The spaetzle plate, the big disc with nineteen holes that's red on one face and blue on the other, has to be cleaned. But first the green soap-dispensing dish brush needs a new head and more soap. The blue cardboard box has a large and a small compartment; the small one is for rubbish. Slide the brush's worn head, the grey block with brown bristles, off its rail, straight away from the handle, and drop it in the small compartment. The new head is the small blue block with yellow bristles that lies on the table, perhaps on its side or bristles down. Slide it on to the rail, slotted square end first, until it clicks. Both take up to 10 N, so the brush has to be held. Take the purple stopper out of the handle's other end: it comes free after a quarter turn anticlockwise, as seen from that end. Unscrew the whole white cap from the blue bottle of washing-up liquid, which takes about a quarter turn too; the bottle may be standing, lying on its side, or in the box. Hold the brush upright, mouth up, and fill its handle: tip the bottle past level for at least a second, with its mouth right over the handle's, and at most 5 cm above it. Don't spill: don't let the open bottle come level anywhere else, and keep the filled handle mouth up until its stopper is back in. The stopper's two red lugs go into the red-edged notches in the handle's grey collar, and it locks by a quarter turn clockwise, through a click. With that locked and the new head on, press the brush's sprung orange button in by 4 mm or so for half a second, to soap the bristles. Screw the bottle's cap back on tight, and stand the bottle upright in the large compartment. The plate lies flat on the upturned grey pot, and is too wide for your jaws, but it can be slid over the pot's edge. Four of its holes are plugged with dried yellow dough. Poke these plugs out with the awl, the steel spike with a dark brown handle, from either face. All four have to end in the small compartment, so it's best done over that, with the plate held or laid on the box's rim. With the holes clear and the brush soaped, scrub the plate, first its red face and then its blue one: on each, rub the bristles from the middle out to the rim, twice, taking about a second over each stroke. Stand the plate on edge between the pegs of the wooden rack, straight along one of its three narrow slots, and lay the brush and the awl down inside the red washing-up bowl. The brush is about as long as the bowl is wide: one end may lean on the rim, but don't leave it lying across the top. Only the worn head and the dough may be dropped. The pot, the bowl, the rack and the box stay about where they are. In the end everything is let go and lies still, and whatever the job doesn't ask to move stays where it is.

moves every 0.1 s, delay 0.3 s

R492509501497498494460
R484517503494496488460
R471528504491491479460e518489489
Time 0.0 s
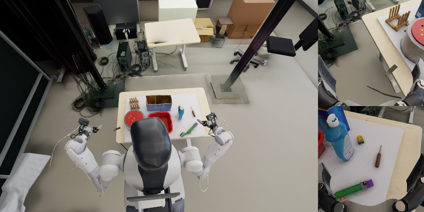C561 R593768379457527586589499545126e578792273 L372764362527529592596504471126e402780253

R464535504488489474465e526485488
R459540500485486473477
R459539497485484474489
R462537493484483476500e545468509
R463535491483482477500e555456517
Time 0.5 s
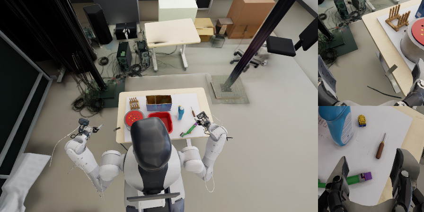C561 R582781381461553575580480556066e586788271 L372764362527529592596504471126e402780253

R467535485482479478500
R470533481481477480500
R476528480482476483500e541436545
R480524478482475486500e531434548
R488522476483473488500
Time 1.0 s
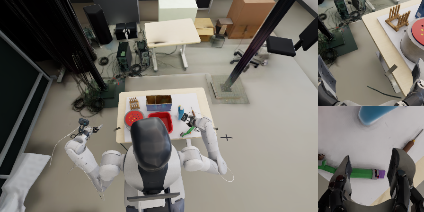C561 R566797378469583547552473581060e605774278 L372764362527529592596504471126e402780253

R490518476485471490500
R491511480489470495500e497490528
R491507480492473495500
R500504489496485496500
R501501497498492500500e508446515
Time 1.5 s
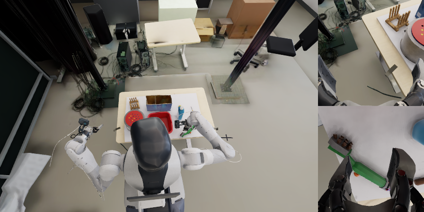C561 R556809365478597505503495600060e615754298 L372764362527529592596504471126e402780253

R505501494501488497500e505429518
R507500494498484501500e493393528
R511501486496473502500e479374535
R522500482497464501500e472365532
R542498479499457498500e475372520
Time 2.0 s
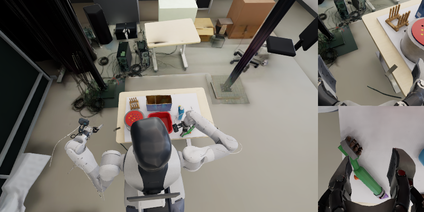C561 R552811360481598493476502597060e616741308 L372764362527529592596504471126e402780253

R560496478500459495500e478382506
R571494477499463493500e481395496
R572492478497473491500e486416489
R563492481496483491500e491440485
R543493488497493494500e496466487
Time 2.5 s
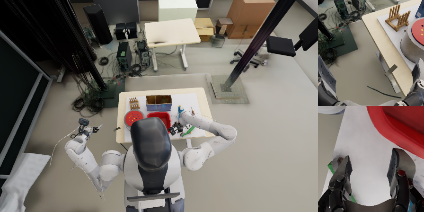C561 R538813360473596490447494585060e612723320 L372764362527529592596504471126e402780253

R516497497
hold
hold
hold
R499507496 L511499505499501498500
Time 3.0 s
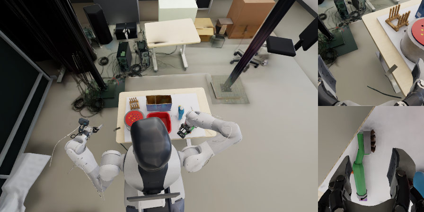C561 R556811354484597483429500570060e608702318 L372764362527529592596504471126e402780253

R498515493500501499500 L522498511499503496500
R497522490e489496514 L542496519498506494460
R496524491e485494519 L554495524497507492460e494499504
R500522492 L565493525496510492460e490498507
R500520493 L567495523494511493460
R499512497500500500460e488495512 L569493522493512493471
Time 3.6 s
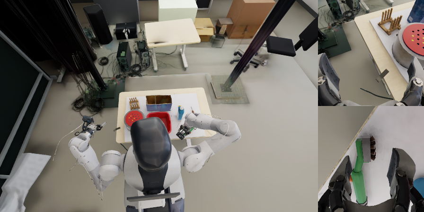C561 R554817353483597484430500571060e606702321 L383763367532530590595495468105e401781256

R499504499500500500460e486489510 L569492520493513493485
R503500499500500499460 L570491517491514494500e472490531
R502500500500500500467 L570492516489515495500e466484537
R499488500500501500467e494486498 L570492513486516497500
R498476501499502500467e493477492 L570493511484516498500
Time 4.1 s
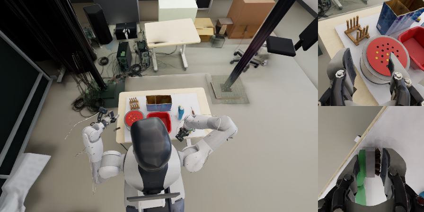C561 R554823351484597484429500571033e601700326 L416760377552535578585477453054e395780266

R489466506497511504490 L566491509484516499500e478473564
R479463509494522507490 L563491507482516499500e484468566
R472466514493528510490e494483492 L544495506485511501500
R471471518494529510490e490483496 L531495504490508501500
R473474519493530509490 L516497502495504501500e493483517
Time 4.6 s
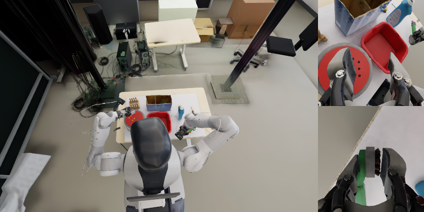C561 R552815350481596482435501576033e600694324 L447756381571547553570459442054e383772288

R472474518493530510490 L506498501e485481504
R472474520494530511490 L498502501
R471474519494530512490 L499502500
R470474519493530512490 Le490489497
R470475519493530512490 Le487486497
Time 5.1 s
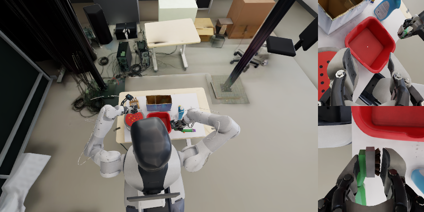C561 R534798359450586489489507599033e597687321 L461754382575555536564450441054e380761304

R470475521494529513490e503499494 L498502500
R469475521493528514490e507503495
R467473523493528515490
R467474524493528514490 Le493491498
R467474525493528515490 Le492490498
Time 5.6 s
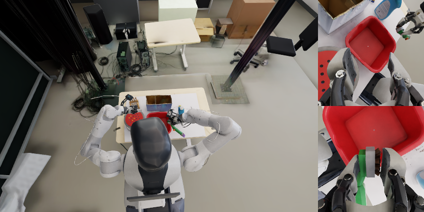C561 R520786369433573511536520591033e595683318 L460754382575555536564450442054e376757304

R466475525493527516490
R466475527493527516490e501515515
R466475529492526516490e498517520
R465473531491526518490
R466473535492526518490 Le495493499
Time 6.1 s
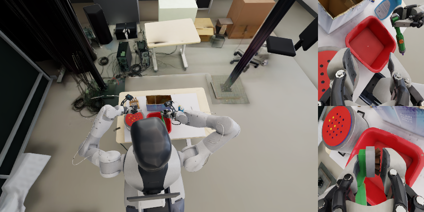C561 R504771386430555545571547553033e595685321 L460754382575555536564450442054e374755303

R467475537492525518490 Le495493499
R469476537491523518490
R476481530493517513490e482514523
R482485522496512509490e487513517
R490493511497506506490
